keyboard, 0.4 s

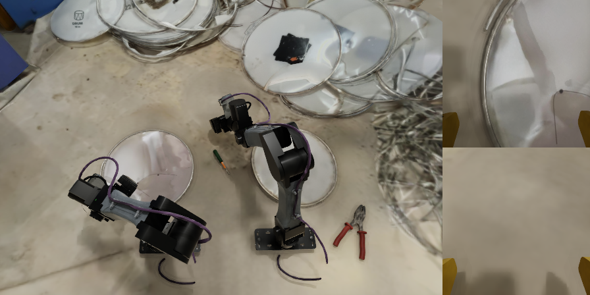R 29 909 616, -33 60 73, 89 -6 44, 92. L -341 899 278, -18 88 44, 61 -25 76, 92. Camera 966, 1 89 46, 100 -1 0

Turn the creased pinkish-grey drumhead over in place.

R> a44 f3 s13 i1 q4 j3 L> a1 r1 w1
